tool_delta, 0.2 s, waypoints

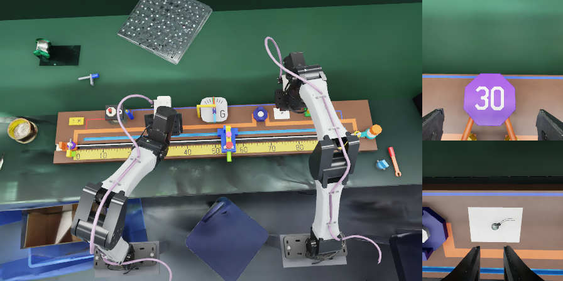R 257 1001 403, -3 100 2, 100 3 4, 18. L -159 985 365, -4 71 71, 100 1 5, 68. Camera 1084, 0 96 27, 100 0 0

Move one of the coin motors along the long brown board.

R498501512496497500499 L500500500500500500501
